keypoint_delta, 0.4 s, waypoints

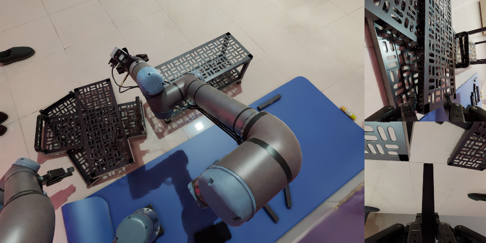R -231 625 558, -45 50 74, -85 0 -52, 22. L -515 879 126, 68 59 44, 56 -80 22, 48. Camera 1003, 0 92 40, 100 0 0

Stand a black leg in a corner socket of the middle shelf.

R475497551537543474576553496 L500500500503496501498504499
